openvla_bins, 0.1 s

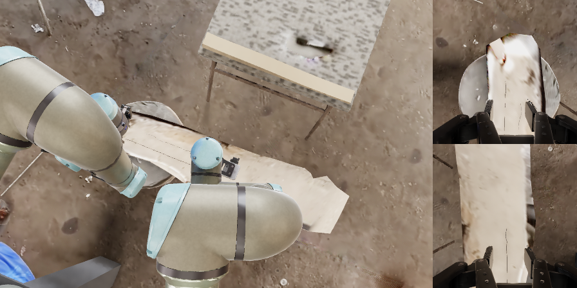R -24 70 1410, 0 16 99, -37 92 -15, 46. L -282 -34 1424, 0 16 99, 35 -92 15, 47. Camera 1922, 0 -15 -99

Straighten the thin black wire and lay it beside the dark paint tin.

128 129 133 127 128 129 88 128 129 133 127 128 127 86
